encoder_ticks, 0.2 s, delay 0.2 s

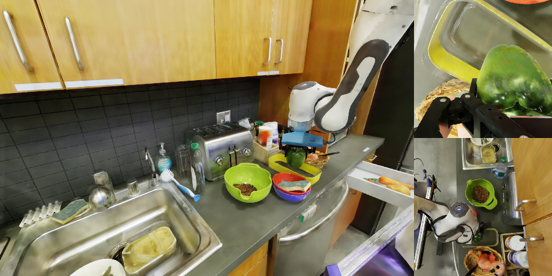R joints 11 4 -21 -153 -48 165 88, 441 -74 255, 17 -25 -95, 80 60 -2, 78. Camera -16 584 630, 85 -39 -35, -44 -90 -6
2168,2094,1812,307,1504,3920,3045,78

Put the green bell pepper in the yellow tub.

2177,2193,1783,354,1400,3995,3150,39
